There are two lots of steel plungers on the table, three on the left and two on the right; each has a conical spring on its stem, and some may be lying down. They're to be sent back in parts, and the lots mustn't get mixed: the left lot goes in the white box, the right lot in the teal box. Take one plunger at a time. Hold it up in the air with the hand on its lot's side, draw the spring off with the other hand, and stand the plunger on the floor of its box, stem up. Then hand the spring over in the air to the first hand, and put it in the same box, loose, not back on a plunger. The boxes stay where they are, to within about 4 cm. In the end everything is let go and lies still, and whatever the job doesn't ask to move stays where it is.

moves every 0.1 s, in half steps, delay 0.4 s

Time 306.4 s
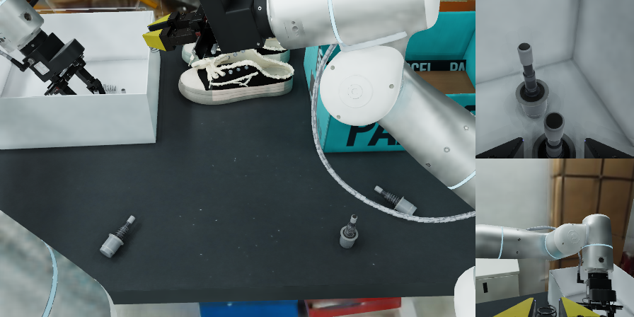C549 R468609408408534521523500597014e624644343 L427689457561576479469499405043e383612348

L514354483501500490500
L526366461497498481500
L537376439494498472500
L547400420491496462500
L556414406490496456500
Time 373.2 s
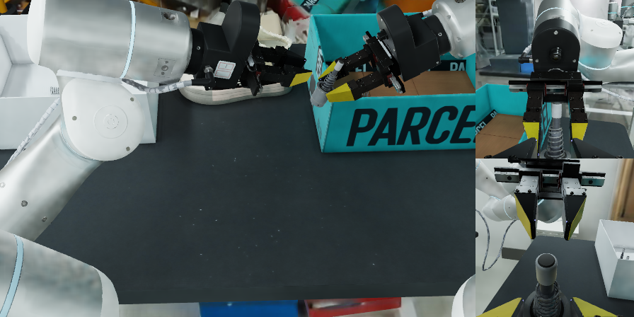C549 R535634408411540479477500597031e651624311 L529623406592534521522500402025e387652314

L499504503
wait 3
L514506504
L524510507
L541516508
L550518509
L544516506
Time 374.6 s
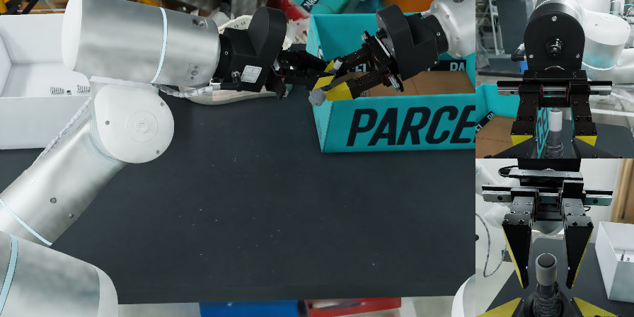C549 R535634408411540479477500597031e651625311 L539627409592534521523500403025e393655321

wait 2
L502498499500500500495
L501498497500500500495
L501498497500500500494
L501498497500500500494
L501496497500500500494
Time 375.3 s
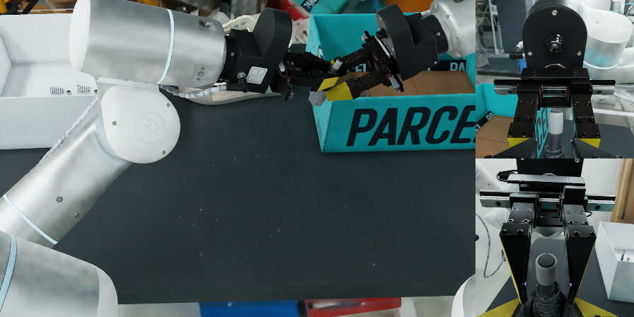C549 R535634408411540479477500597031e651625311 L540628409592534521523500403023e394655322

L501492497500500500494
L502490499500500500495
L504486498503500501495
L504484498503500501507
L502484499
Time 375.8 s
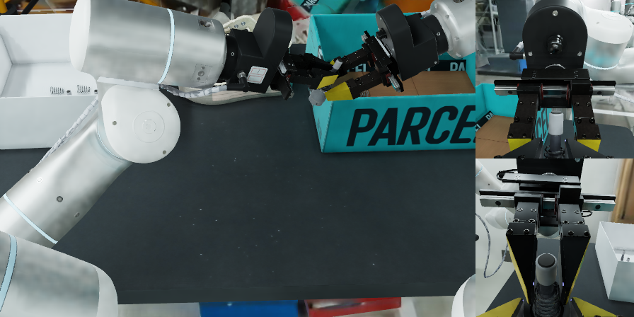C549 R535634408411540479477500597031e651625311 L540628409592534521523499403016e394655322

L504480500
L507476501
L510464501
L513456502
L513452502
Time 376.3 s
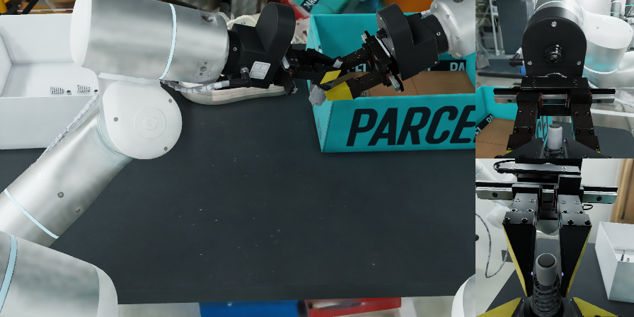C549 R535634408411540479477500597031e651625311 L541625409591534522523499403015e394654325

L512454501
L504464498
L495474498
L478478494
L466476491
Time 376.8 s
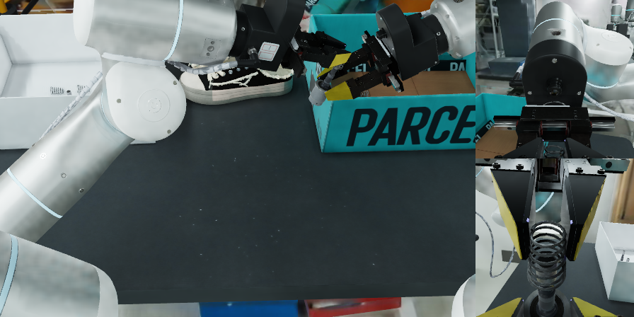C549 R535634408411540479477500597031e651625311 L544616410591534521523499403015e394651330

L466480491
L472486495
L485494497
L493496499
hold
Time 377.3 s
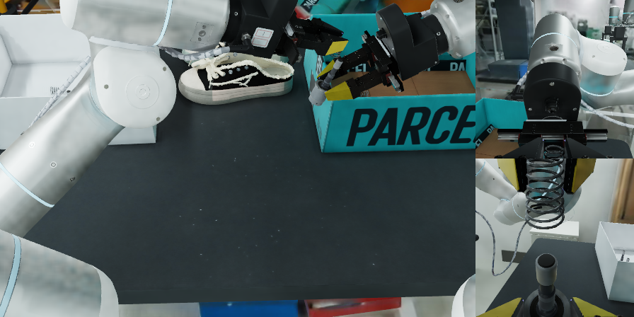C549 R535634408411540479477500597031e651625311 L539611409592534521523500403015e393649331

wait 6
R512504514503496496490
R524508528503494494490
R549510557504490486490
R568514575505486484490
R585516602506484478490
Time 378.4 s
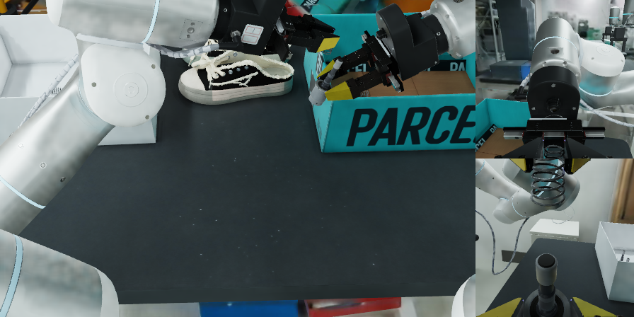C549 R535635408411541478476500597031e651622314 L537610409591534522523500403015e391648329

R594520615507482476490
R599520624510482476490
R599520624510484476490
R595538617510486476490
R590554611511486478490
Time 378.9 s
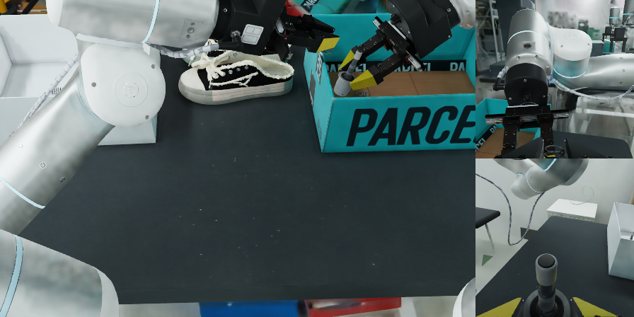C549 R551639424423555466460500592031e649609331 L537610409591534522523500403015e391648329

R570588583507490483490
R552614563504494486490
R529634528501498493490
R513640511
R505634497
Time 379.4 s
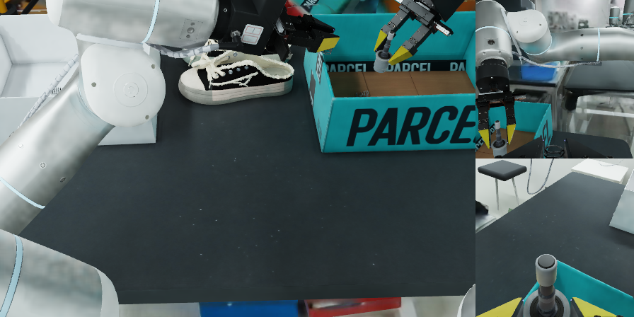C549 R572651449441571462444498583031e639595353 L537610409591534522523500403015e391648329

R505622497
R504590498
R503566496
R504544498
R502532499
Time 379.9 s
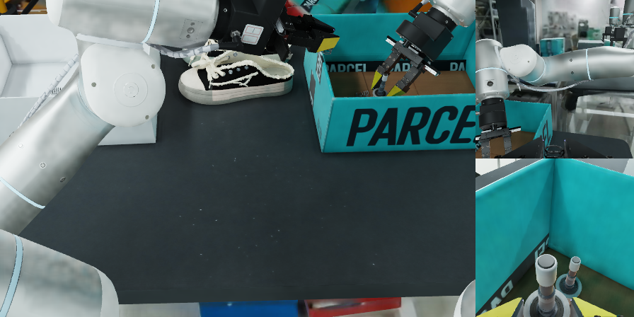C549 R575683453443573462443499582031e632603359 L537610409591534522523500403015e391648329

R503516501
R503506501
R503504501
R503504501
R501504502
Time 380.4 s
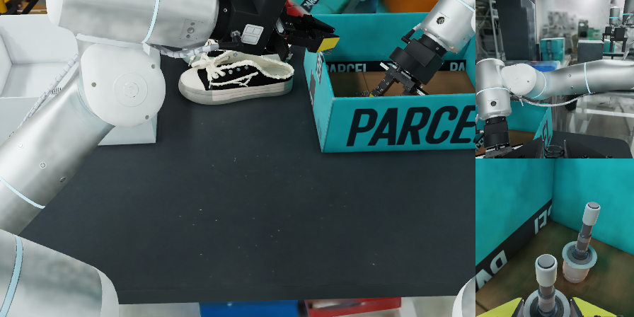C549 R576693453443572461444500583031e629609360 L537610409591534522523500403015e391648329

R501504502
R503504501
R503504501
R503504501
R503504501
R503504501
R503504501
R503504501
R502504499500500500514
R503504501500500500514
R503504501500500500512
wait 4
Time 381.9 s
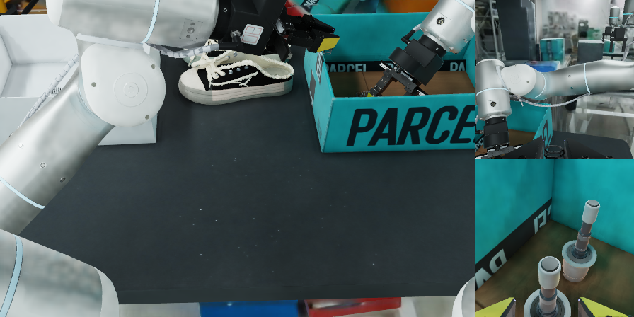C549 R576694453443572461444500583043e629609360 L537610409591534522523500403015e391648329

R500484500
R500466500
R498432501
R498406501
R499380503
R499366503
R494360497500500504500
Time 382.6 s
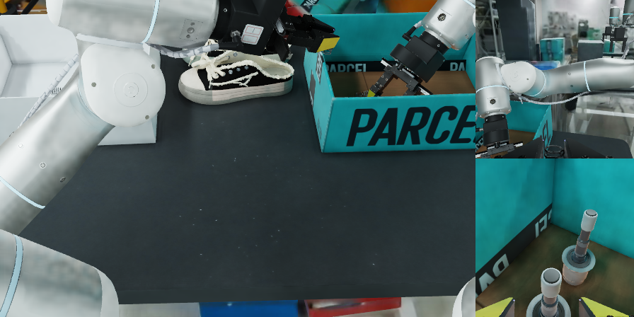C549 R576688453443572461444501583043e630606360 L537610409591534522523500403015e391648329

R487360489499504507500
R476368468492508515500
R467374447489512522500
R456396428485516531500
R446406413483518539500
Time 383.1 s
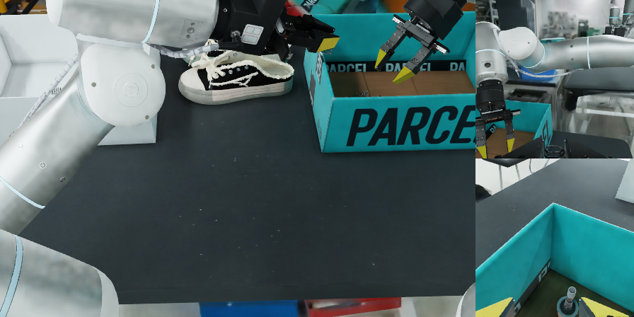C549 R575657451441570461445501584043e636597356 L537610409591534522523500403015e391648329

R441422400483520544500
R438426395485520544500e533630377
R436428387486520546500
R435426388489520547500
R435440401493514538500
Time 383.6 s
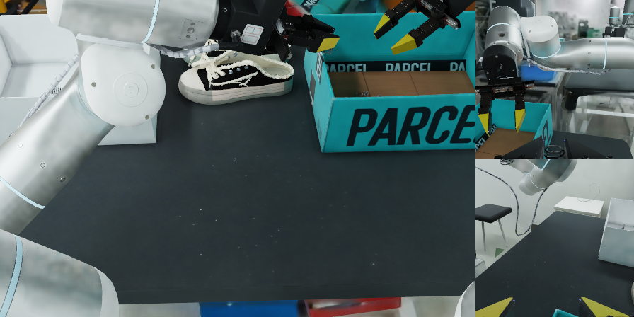C549 R563631436418544464461502592043e644607339 L537610409591534522523500403015e391648329

R433456414497508529500
R442472443500502516500
R454486461499500507500
R478494485
R493498490
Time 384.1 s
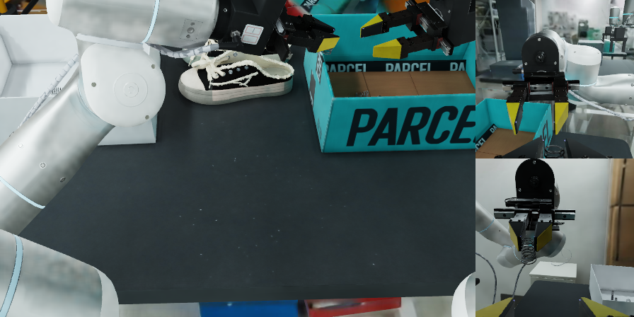C549 R548616415403510478478500597043e646634314 L537610409591534522523500403015e391648329

hold
hold
hold
R489500497500500500491
R478502494500500500491
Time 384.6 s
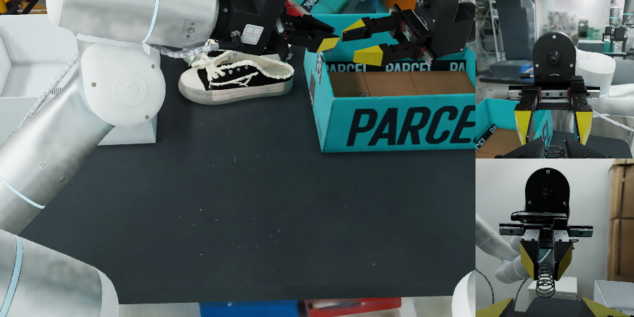C549 R542614410403507478478500597043e644640309 L537610409591534522523500403015e391648329

R461502487500498500494
R450502484
R456502485
R466502487
R483500493
R493500495
hold
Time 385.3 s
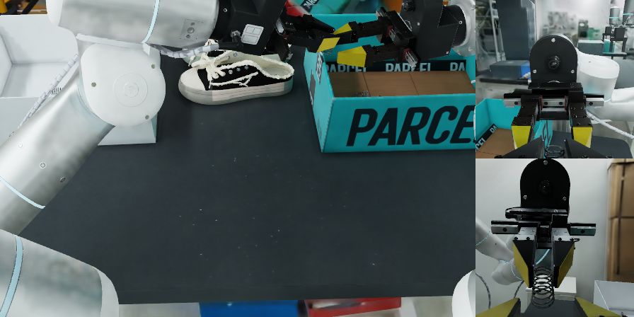C549 R534615408403507478478500597035e642642309 L537610409591534522523500403015e391648329

hold
R498500501500500500466
R498500501500500500466
R500500500500500500480
R500500500500500500483
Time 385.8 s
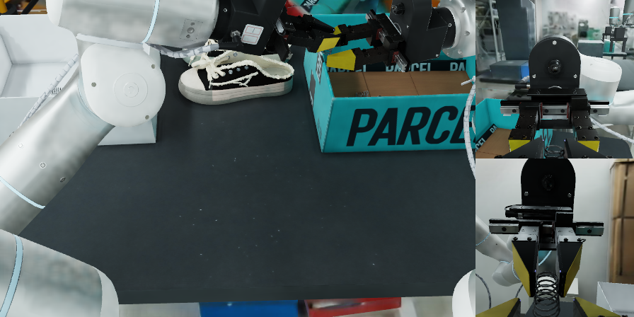C549 R532615408403507477477500597035e642643310 L537610409591534522523500403015e391648329

R500500500500500500483
R500500500500500500483
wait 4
L500500500500500500514
L500500500500500500509
hold
hold
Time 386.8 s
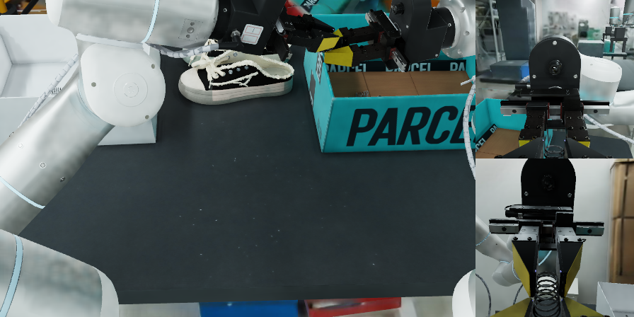C549 R532615408403507477477500597018e642643310 L537610409591534522523500403015e391648329

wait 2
R516498505
R534498509
R563506536503504489490
R582516558505506479490
R591528587508508464490
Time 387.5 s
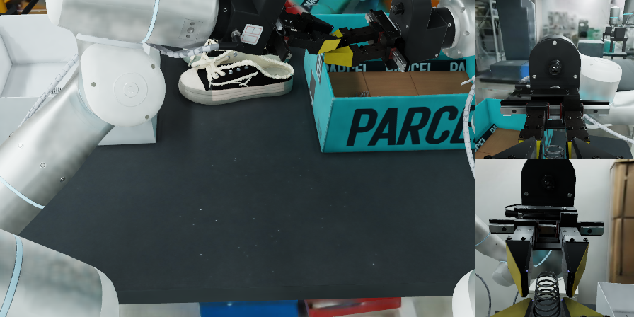C549 R532615407403506477477500597018e643641310 L537610409591534522523500403025e391648329

R588540607511510453490
R588540616511510449490
R587540614511510449490
R587540614508510448490
R588540612506510449490
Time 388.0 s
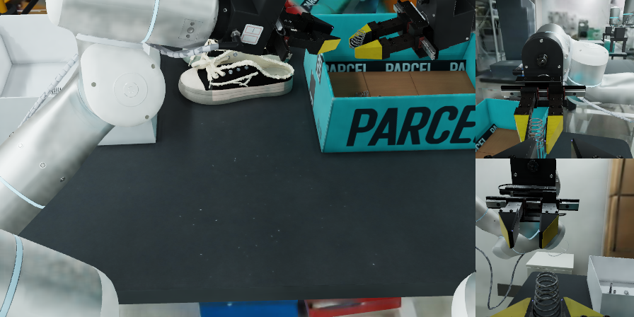C549 R549622421406530481480500598018e648626317 L537610409591534522523500403025e391648329

R586538613506510449490e485404572
R586540613506510449490e476412572
R583540612506508449490
R582544610505508447490
R573568597505508443490
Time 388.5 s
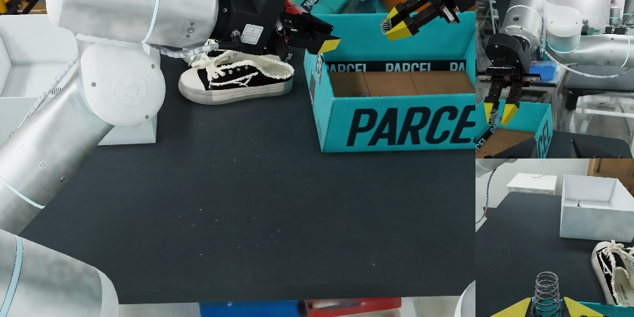C549 R571634448429570491488501599018e650599334 L537610409591534522523500403025e391648329

R564588584503508439490
R543614550502504440490
R525630530500502441490
R510644506497498452490
R501644497498496462490
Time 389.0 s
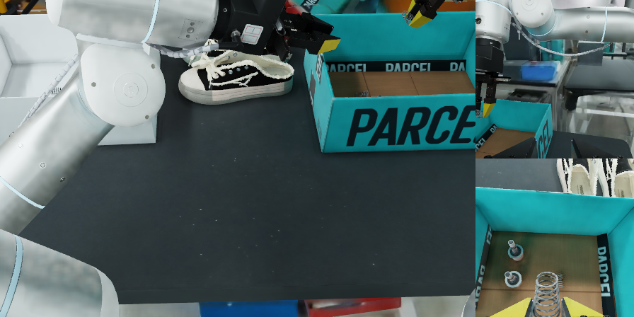C549 R591649473471596500495499600018e640582351 L537610409591534522523500403025e391648329

R502634492498498480490
R504624491496500493490
R511592494
R512568496
R504542500
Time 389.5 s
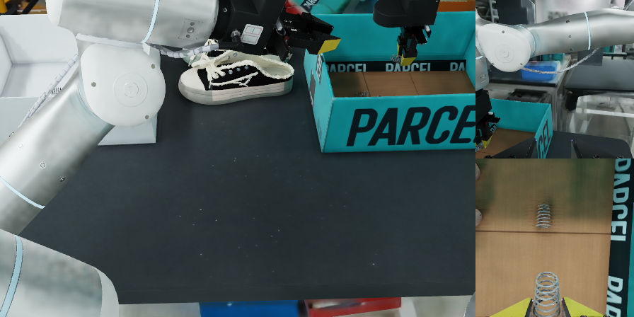C549 R593681478508600502495499600018e630581362 L537610409591534522523500403025e391648329

R504532498
R503516501
R504506500
hold
hold
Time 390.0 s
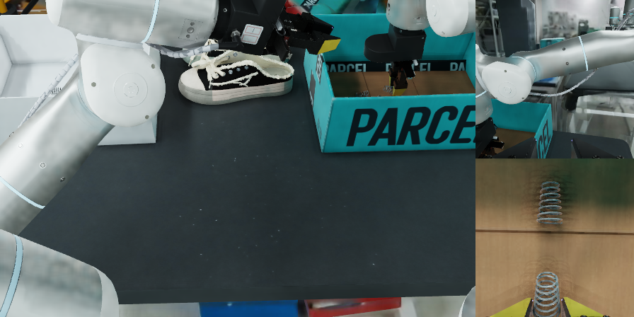C549 R594697477508600500496500600018e628589364 L537610409591534522523500403025e391648329

hold
R503500501500500500527
R502500499500500500527
R500500500500500500521
hold
hold
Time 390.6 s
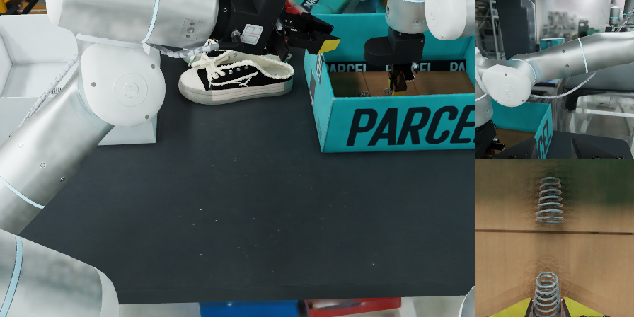C549 R594698477508600500496500600022e628590365 L537610409591534522523500403025e391648329

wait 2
R500484500
R500468500
R499438503
R498418501
R496390505
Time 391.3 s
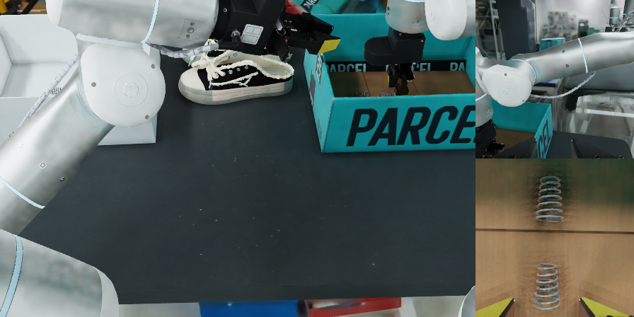C549 R594697477509600500496501600043e628588364 L537610409591534522523500403025e391648329

R496374505
R495366507
R495368507
R495386507
R494404506
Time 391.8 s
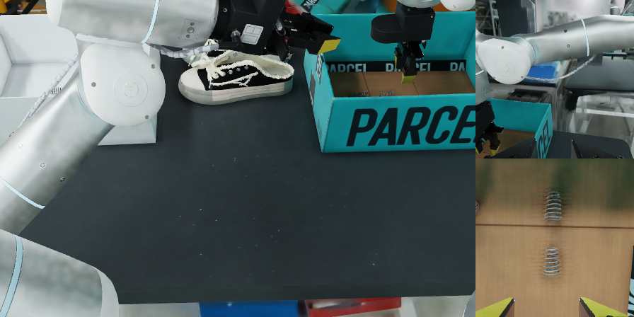C549 R595677476509600499496502600043e630578362 L537610409591534522523500403025e391648329

R496432505
R497450504
R498472501
R498488501
hold
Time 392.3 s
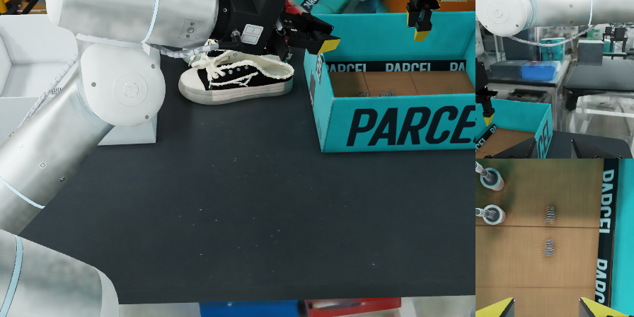C549 R594652477509600500496501600043e630566360 L537610409591534522523500403025e391648329

hold
hold
hold
hold
hold
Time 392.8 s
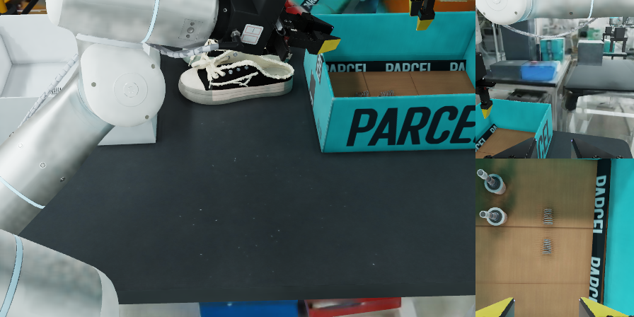C549 R594649477508600500496500600043e630564359 L537610409591534522523500403025e391648329

hold
hold
hold
hold
hold
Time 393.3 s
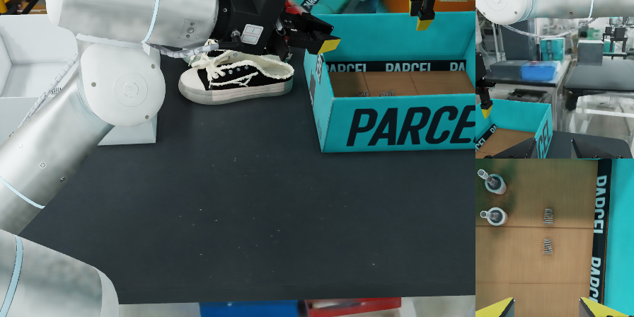C549 R594649477509600500496500600043e630564359 L537610409591534522523500403025e391648329

hold
hold
hold
hold
hold
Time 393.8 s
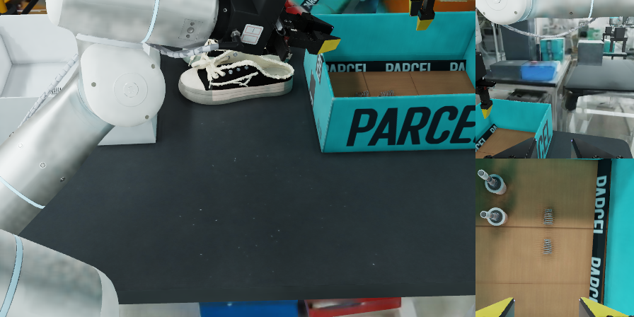C549 R594649477509600500496500600043e630564359 L537610409591534522523500403025e391648329

done
